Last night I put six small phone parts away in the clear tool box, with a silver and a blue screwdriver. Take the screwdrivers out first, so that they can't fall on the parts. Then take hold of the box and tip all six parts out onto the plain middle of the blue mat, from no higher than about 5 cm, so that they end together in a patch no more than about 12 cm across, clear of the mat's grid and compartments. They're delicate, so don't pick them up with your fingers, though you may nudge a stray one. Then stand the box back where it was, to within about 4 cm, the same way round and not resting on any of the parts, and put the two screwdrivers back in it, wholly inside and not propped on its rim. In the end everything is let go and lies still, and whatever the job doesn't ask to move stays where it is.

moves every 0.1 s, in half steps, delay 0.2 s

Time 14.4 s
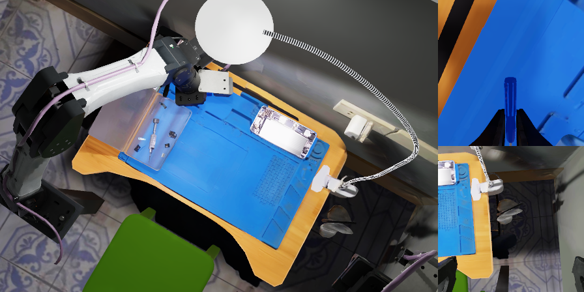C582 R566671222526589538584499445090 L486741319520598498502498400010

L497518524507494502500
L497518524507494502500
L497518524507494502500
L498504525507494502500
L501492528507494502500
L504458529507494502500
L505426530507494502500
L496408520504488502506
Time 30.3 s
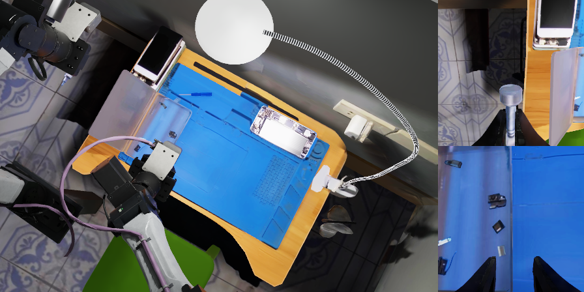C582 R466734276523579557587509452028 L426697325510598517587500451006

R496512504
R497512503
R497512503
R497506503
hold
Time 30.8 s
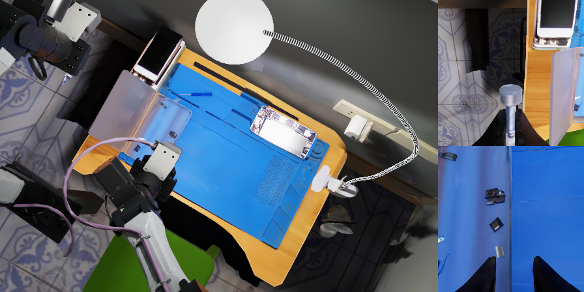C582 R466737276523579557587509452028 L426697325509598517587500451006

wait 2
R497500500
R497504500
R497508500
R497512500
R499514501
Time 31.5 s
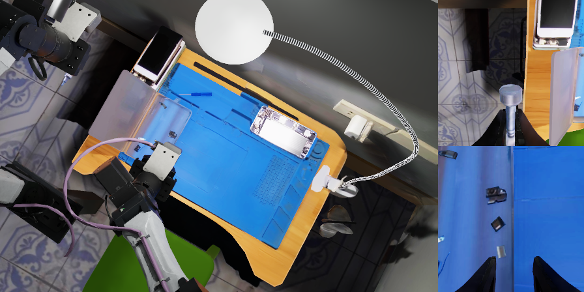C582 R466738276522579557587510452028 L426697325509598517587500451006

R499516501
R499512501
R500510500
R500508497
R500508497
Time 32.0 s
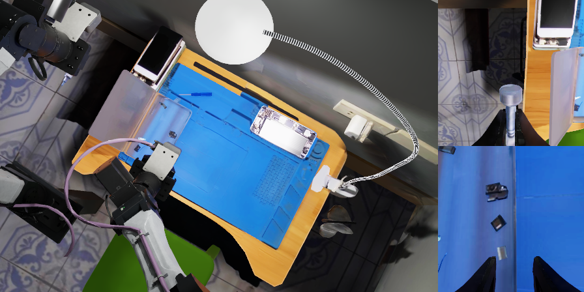C582 R465740277522578558587510452028 L426697325509598517587500451006

R500508497496498498472
R502508496496498498472
R502510493494498500489
R500510494
R500508494
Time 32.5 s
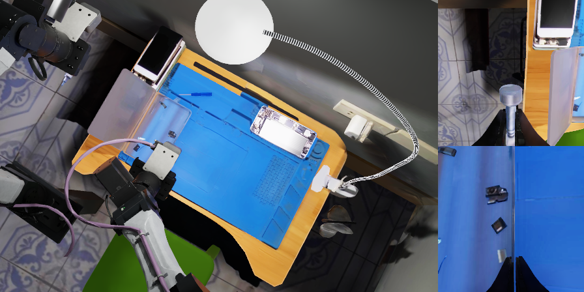C582 R465739277522578559587511452001 L426697325509598517587500451006

R500510494
R502494493494498500499
R503480492
R509446489494498502499
R512412487493498504499
R520386480490500516499
R524366482493500528499
R528372483493502541499
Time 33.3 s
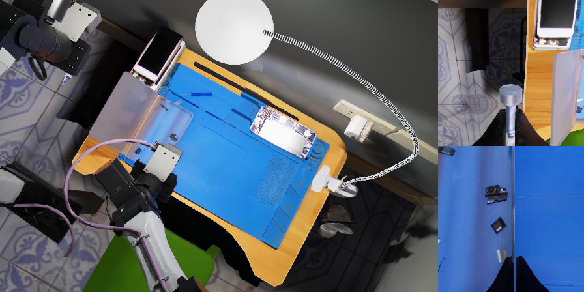C582 R467736274523581554588506452002 L426697325509598517587500451006

R532392479491504548499
R530426471487502546499
R525452462484502546499
R516460464486500542499
R512458468490500543499
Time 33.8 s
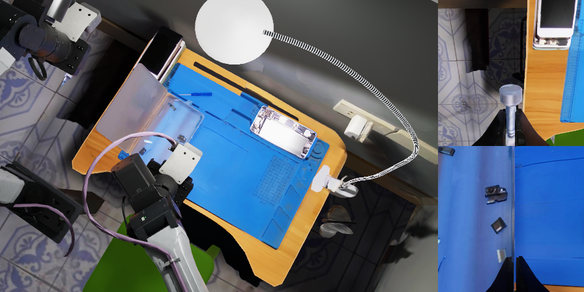C582 R476721269506588547582523447002 L426697325509598517587500451006

R509450476495500542499
R507446481497500542499
R505446482499500541499
R505446482499500541499
R507448481497500542499
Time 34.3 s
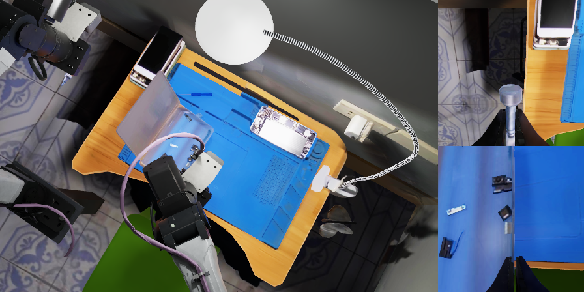C582 R480718264490591541575534443002 L426697325509598517587500451006

R507446481499500544499
R507446478499500547499
R506446476498500549499
R504444478498500552499
R504444478500500554499
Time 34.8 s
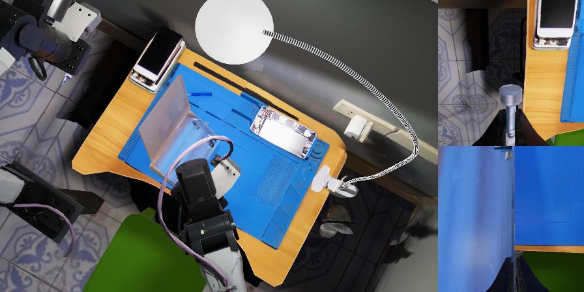C582 R485715261474589537565544438002 L426697325509598517587500451006

R494448484503498543499
R490448485502496544499
R488446489501496547499
R486448491505496541499
R489450491503498543499
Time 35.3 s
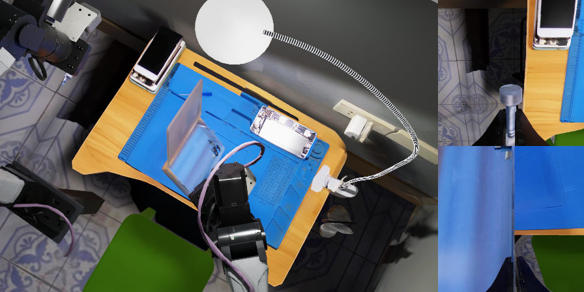C582 R488713258457584533551553433002 L426697325509598517587500451006

R483448493501498547499
R480448496498498552499
R483452499494500553499
R482462500488500553499
R479474497484500551499
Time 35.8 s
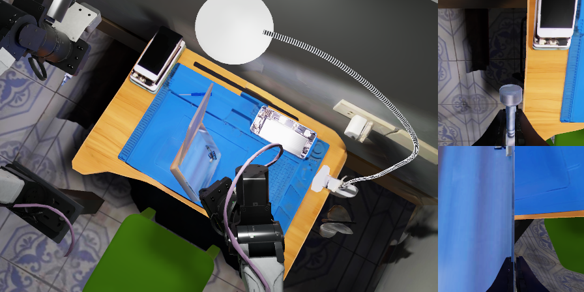C582 R490711256442576531536558427002 L426697325509598517587500451006

R480478499484500549499
R480472499487500546499
R483468499492498539499
R483468499495496534499
R486466499500496527499
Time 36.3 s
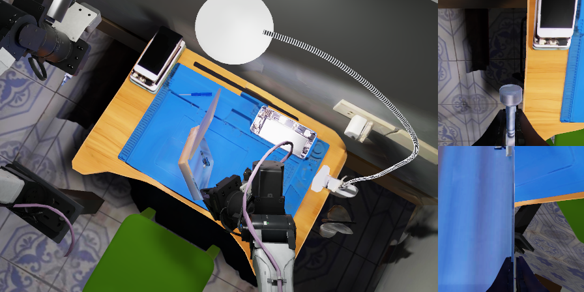C582 R489714256428566523521552417002 L426697325509598517587500451006

R487464501503496521499
R487464501504496520499
R487464501505496517499
R487466501505496517499
R490466501506496516499
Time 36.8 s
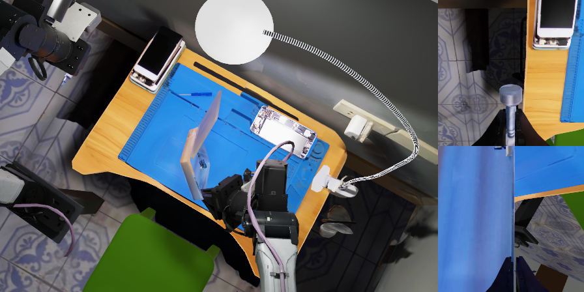C582 R488714256426563523519552416002 L426697325509598517587500451006

R490466501506496516499
R490466501506496516499
R490466501506496516499
R490466501506496516499
R490466501506494516499
R490468501506496513499
R491472502506496510499
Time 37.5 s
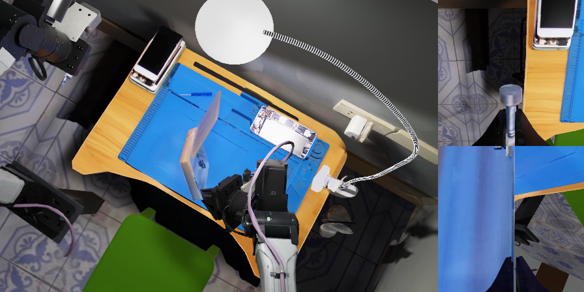C582 R488713256424561522517552416002 L426697325509598517587500451006

R493474504505496509499
R494476502507496507499
R494476502507496507499
R494476505507496507499
R494476505507496507499
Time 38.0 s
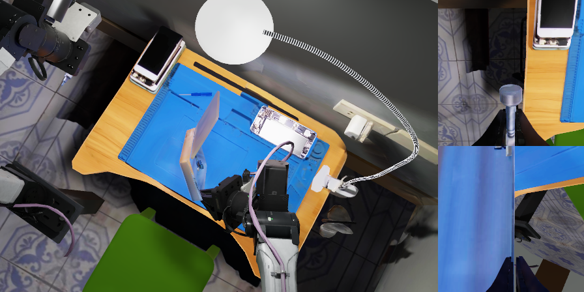C582 R487712255423561522517552416002 L426697325509598517587500451006

R494476505507496507499
R494476505507496507499
R496476504507496507499
R496478504507498505499
R498484504505498503499
R499488501
R499488501
R499488501
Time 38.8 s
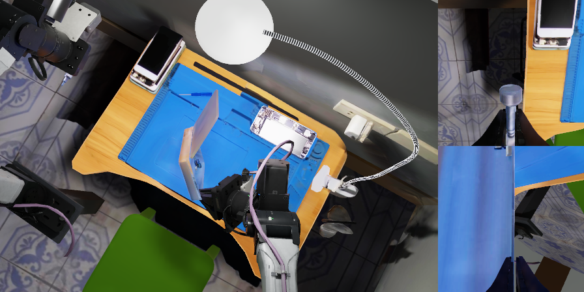C582 R487711256422559522516553417002 L426697325509598517587500451006

R500488503
R500488503
R500488503
R500490503
R500490503
R500490503
R500490503
R500490503
R500490503
R499492501
R500494500
R500496500
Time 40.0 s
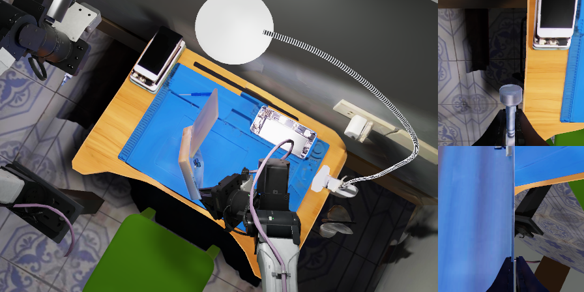C582 R487710256421558522517554417002 L426697325509598517587500451006

R500496500
R500496500
R500496500500500503499
R500498503498502504499
R500498506494502508499
R501502510489504512499
R501504513486506518499
R501512513479508521499
R501512513476508524499
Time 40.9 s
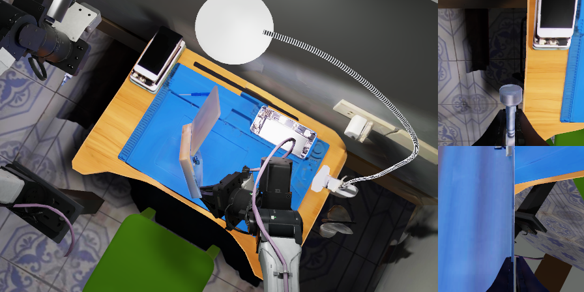C582 R487708258419554523513555417002 L426697325509598517587500451006

R499506517476508524499
R499500517477508526499
R499498514476506527499
R501502513474506528499
R502504511474506528499
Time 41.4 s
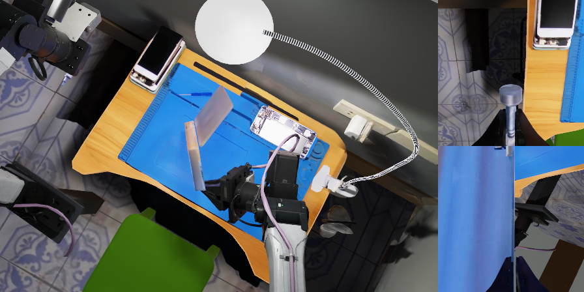C582 R488708261413545521503547412002 L426697325509598517587500451006

R502506506474506528499
R501506504475504530499
R503508503478504533499
R504510502481506533499
R506512498485506532499
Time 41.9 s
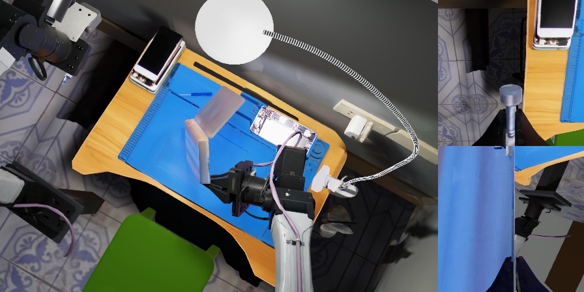C582 R489708263408534520494538408002 L426697325509598517587500451006

R505514493487506530499
R502518493486504526499
R499520493486502520499
R498520494486500515499
R498520491488500511499
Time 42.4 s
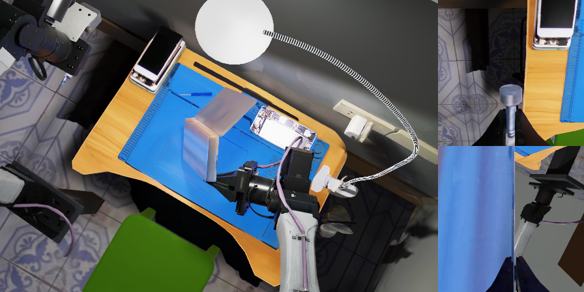C582 R491707264405521523485535407002 L426697325509598517587500451006

R496522490487500509499
R498524489487500506499
R498524489486500505499
R498524489486500505499
R498526489486500505499
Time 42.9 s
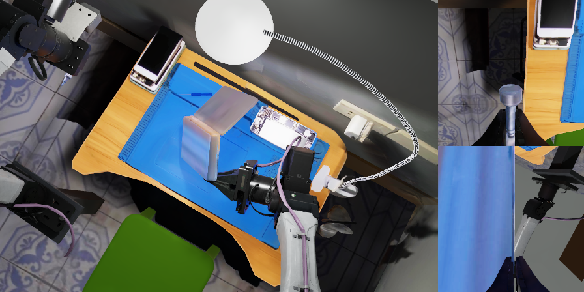C582 R491706265404518523484535408002 L426697325509598517587500451006

R498524489486500505499
R498524489486500505499
R498524489486500505499
R496524490486500505499
R496524490487500503499
R496522490487500503499
R496518490490500504499
R496518490490500504499
R496518490490500504499
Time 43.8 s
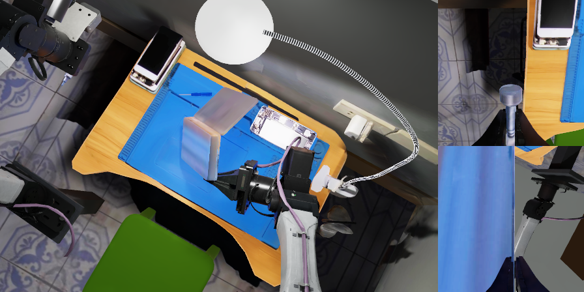C582 R491707264404518523484534407002 L426697325509598517587500451006

R496518490490500504499
R498518491490500504499
R499514493491500502499
R498512494494500502499
R498510494494500502499
R498510494494500502499
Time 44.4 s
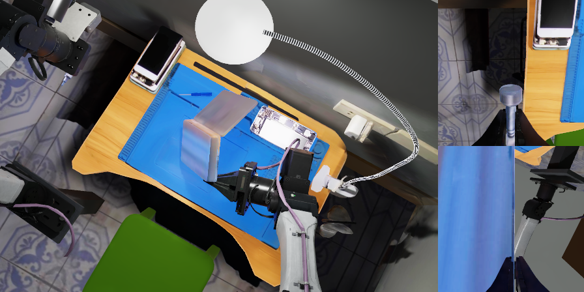C582 R491708264404518523484532407002 L426697325509598517587500451006

R499508496494500502499
R499508496494500502499
R499508496494500502499
R499508496
R499508496
R499508496
R499508496
R500504497
hold
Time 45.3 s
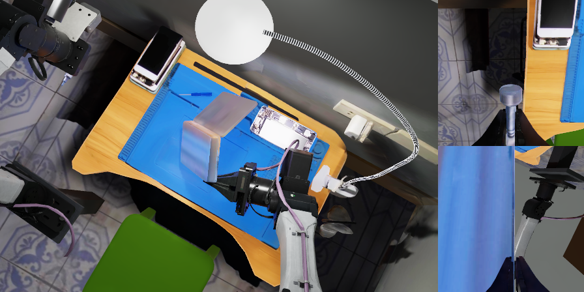C582 R491709263404517522484530406002 L426697325509598517587500451006

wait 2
R494488500500500494499
R490476498502498490499
R477454499501496477499
R470430500506496465499
R457416500514492453499
R455418497518492444499
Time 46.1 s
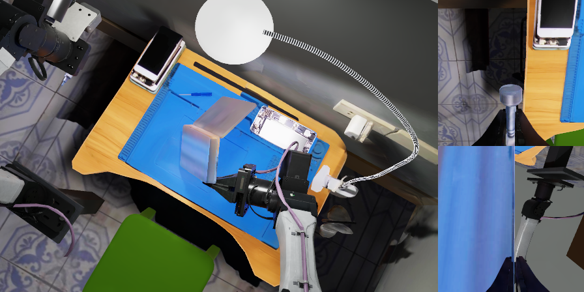C582 R489707263405522520486526405002 L426697325509598517587500451006

R460446498514492440499
R465472496508494437499
R475490498510494435499
R483496499512494436499
R493496504517490434499
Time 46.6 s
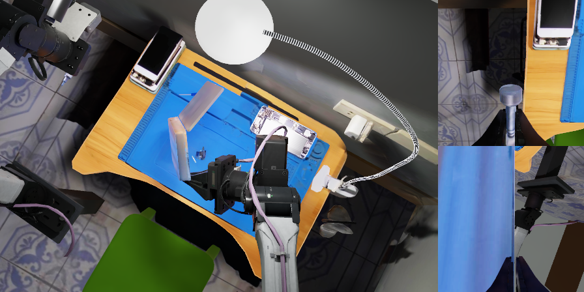C582 R479696263413548515503535406002 L426697325509598517587500451006

R499498508520488435499
R502506514522486435499
R505522514520486435499
R506534513518486436499
R509534516521486436499
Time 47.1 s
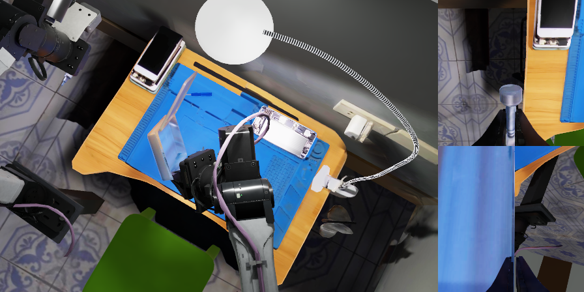C582 R474695264432572513523539411002 L426697325509598517587500451006

R510530520524484436499
R510526526527484436499
R510528529531484438499
R511528528532484437499
R512530532534484438499
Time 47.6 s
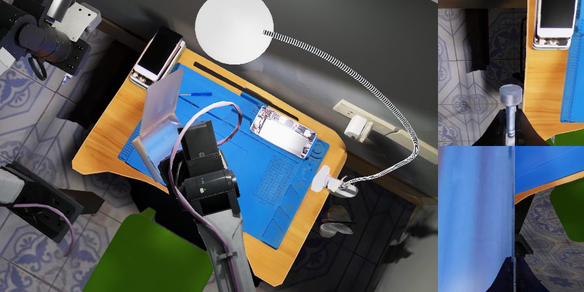C582 R471702264455589512545534418002 L426697325509598517587500451006

R510532539536484438499
R510534545541484440499
R509536546542484442499
R509542546542486442499
R507544547542486442499
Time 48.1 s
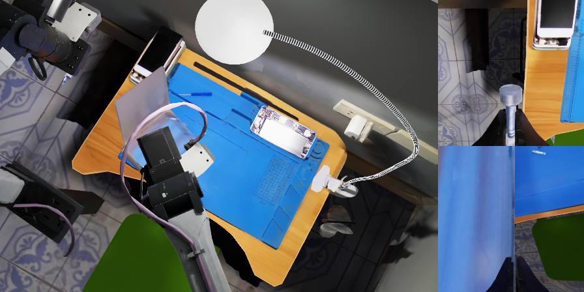C582 R469710265480596520565528430002 L426697325509598517587500451006

R505546551545486442499
R502542554549486444499
R502542557550486445499
R501540558551488447499
R501542558551490452499
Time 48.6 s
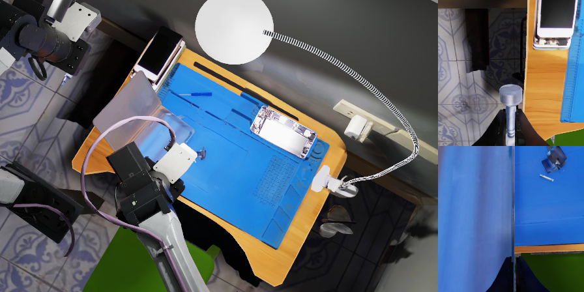C582 R466724268503594534580518443002 L426697325509598517587500451006

R502544554548492458499
R506538549542496469499
R506534546535500477499
R508528539528502483499
R507524532521502487499
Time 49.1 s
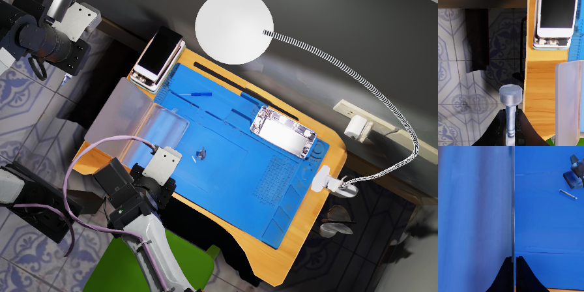C582 R464737271517585550588510453002 L426697325509598517587500451006

R509516522516502491499
R510512518513502491499
R512510513510502491499
R512510513510504491499
R511508512512504492527
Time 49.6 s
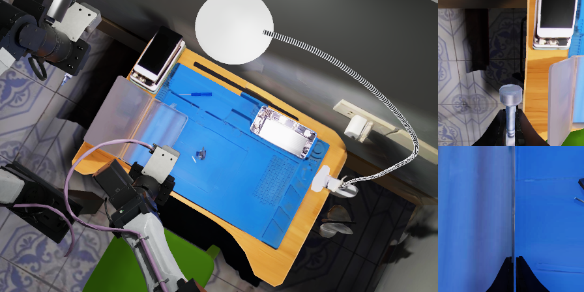C582 R464740273518582554588510454002 L426697325509598517587500451006

R511508512512504492527
R512506511510504491518
R512500511508504491500
R515500508508504491500
R514500507508504491500
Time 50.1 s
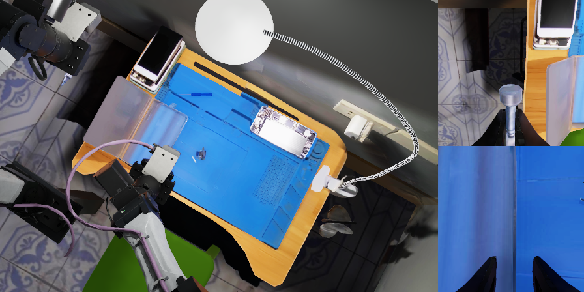C582 R464741274517582555588512454027 L426697325509598517587500451006

R512488508506504489500
R512476511506504489500
R509446513506504489500
R509416516506504489500
R507416517510504491500
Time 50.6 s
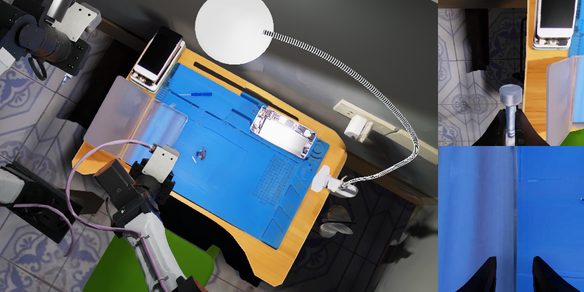C582 R464740274518582554588511454027 L426697325509598517587500451006

R516400512510504491500 L509504492
R525388504510504491500 L518508487
R525384507512504492500 L519510486
R543386500514504495500 L539522471
R562400488513504494500 L553530461
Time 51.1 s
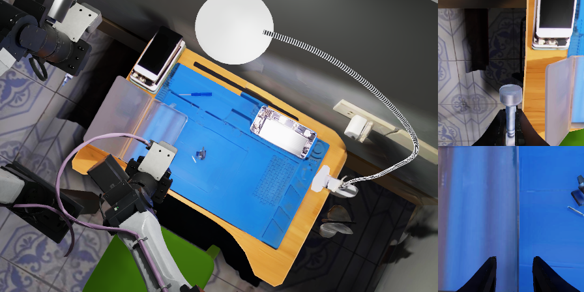C582 R464730274519583553588509454027 L427697324510598516587500451006

R565422483512504492500 L553528464
R574442475509504489500 L556526464504494499495
R577460469509502489500 L557526468506492498495
R586466464509502489500 L563532463504492499495
R565462483512502492500 L547522475504492499495
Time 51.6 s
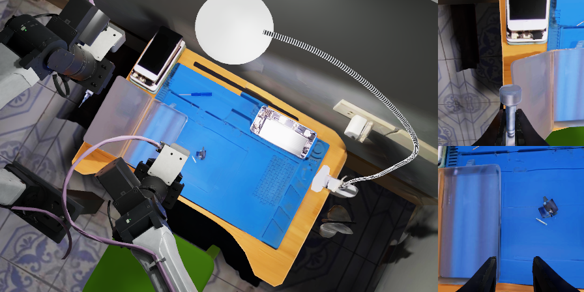C582 R473721269519583553588510453027 L438703316509599514586499449006

R560456490517502495500 L547526477504490499495
R562458488517502495500 L550534472504490502495
R579464475516502494500 L560544463503492503495
R560460490516502494500 L549536470501494501495
R560458490516502494500 L547534475503492500495
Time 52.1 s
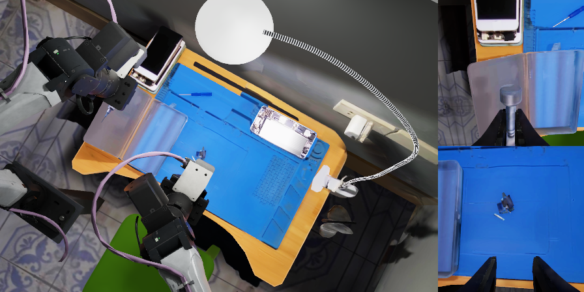C582 R488720261520584551588509453027 L451708307510598515585499448006

R563462487516500494500 L548534473504490502495
R580468472513502494500 L559542464503492503495
R563466487515502492500 L546536470503494503495
R556466491515500492500 L540536478503492500495
R552470492515500492500 L536534487504492499495
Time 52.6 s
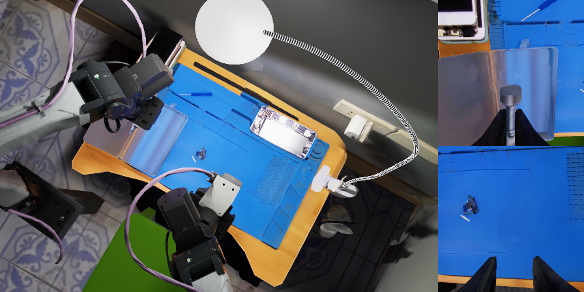C582 R499718255519583552587510452027 L461714300509599514585500448006

R556474485512500492500 L536540484506494500495
R549470492513502491500 L528538483
R534470499513502491500 L518536490504496502495
R528474502512502492500 L507536496504494502495
R528476502512502492500 L504538499503496503495
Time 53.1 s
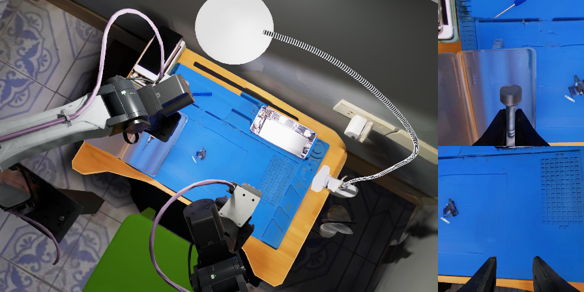C582 R506717251518583553588511453027 L467719297510598515587499450006

R530474503512504492500 L503536497
R525474504513502491500 L503532497
R521474506513504491500 L502526496
R519478507513504491500 L499526496
R516476510513504491500 L497528497
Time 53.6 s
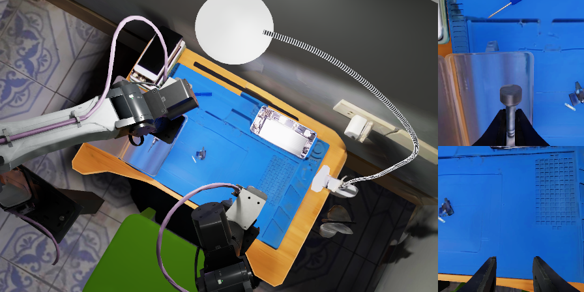C582 R508717250517583553588511454027 L468723297510598516587499451006

R516476510512504492500 L496530498
R516474510512504492500 L495526497
R518474511513506491500 L495520497
R518474511513506491500 L496514498
R516474510513506491500 L496514498
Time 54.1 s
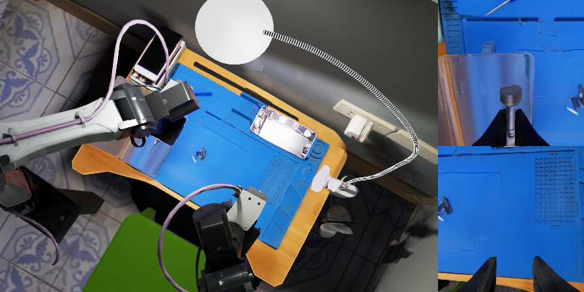C582 R508717250517583553588511455027 L469725297510598516587499451006

R516474510513506491500 L495514497
R516474510513506491500 L495514497
R518474511513506491500 L495514497
R518474511513506491500 L493514495
R516476510510506491500 L493514495
R518480508510506491500 L493514495
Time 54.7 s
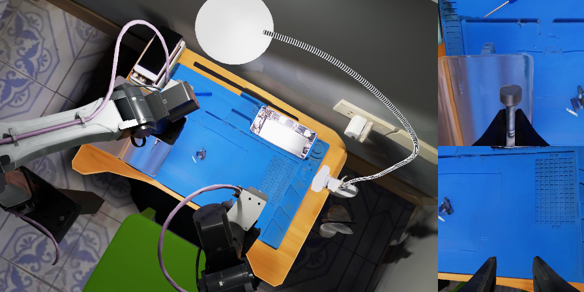C582 R508716250517583554588512455027 L469725297511598516587498451006

R518482508509506489500 L493514495
R518482508509506489500 L495514497
R518482508509506489500 L493512498
R518482508509506489500 L496508501
R518482508509506489500 L496504501
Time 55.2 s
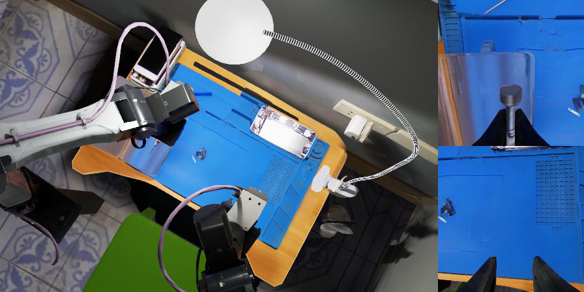C582 R508716250517582554588512455027 L468727296510598516587499451006

R515482508509504492500 L497502500
R511486506507504493500 L497502500
R505492503 L497502500
R504496502 L497504500
R503498500 L497504500
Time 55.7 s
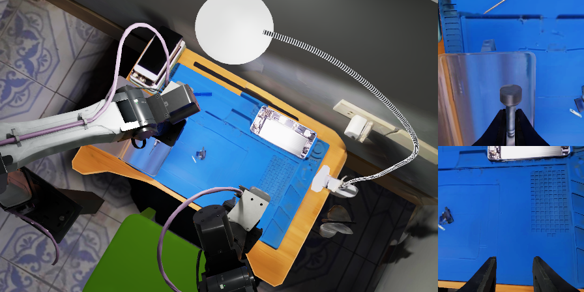C582 R510714251521580557588510453027 L468727296509598516587500451006

hold
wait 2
L496508498
L495514497
L493528495500498500495
L492536494
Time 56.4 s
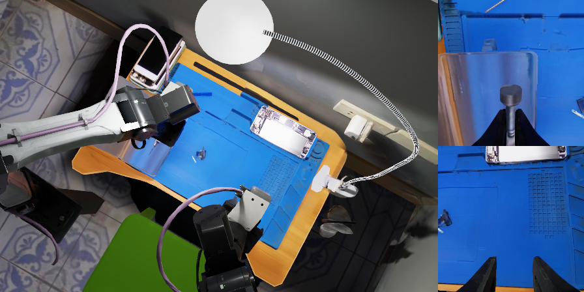C582 R511714251522579557588510453027 L468728296509598517587500452006

L493546493
L496550496
L503546500
L508540503503498495495
L512528505503498495495
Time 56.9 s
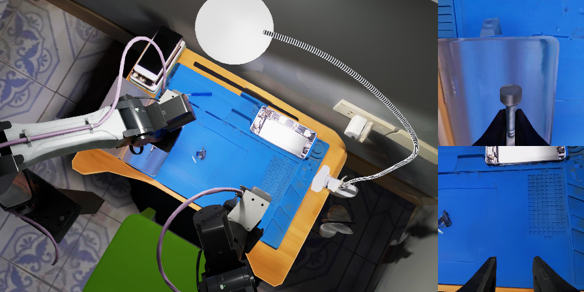C582 R511714251522579557588510453027 L464737294507599516588502452006

L512522505503498495495
L510514505
L505512503
L500512500
L499512499
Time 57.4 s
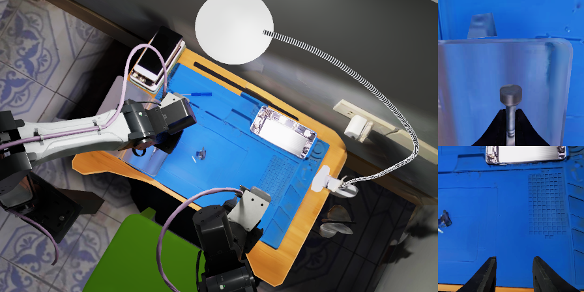C582 R511714251522579557588510453027 L466741295509598518588500453006

L497512497497500503522
L496512496497500503522
L495512497497500503516
L490512495
L490512495
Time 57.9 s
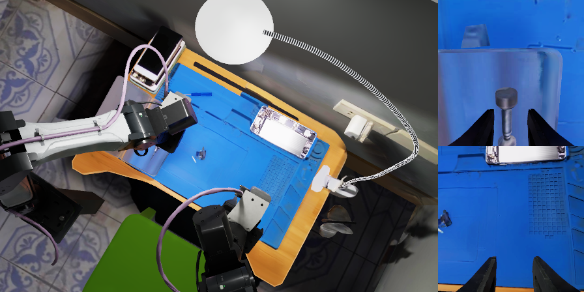C582 R511714251522579557588510453027 L467741295511598519588499453026

L490512495
L493498498
L496484498
L499450501
L504414502
L514388509499504499500
L511374512500510497500
L507394517500522497500
